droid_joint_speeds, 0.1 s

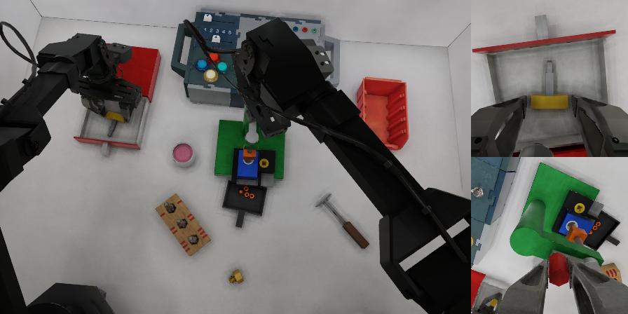R joints 35 30 -23 -1 83 101, 410 -3 221, 0 0 -100, -91 -42 -1, 18. L joints 2 46 -13 3 70 10, 461 323 24, -23 4 -97, 17 99 1, 57. Camera 154 16 774, 29 1 -96, 9 -100 1

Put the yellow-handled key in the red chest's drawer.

[-0.02, 0.01, -0.01, -0.01, 0.01, 0.00, 0.21, 0.00, -0.30, 0.01, -0.01, 0.30, 0.01, 0.17]
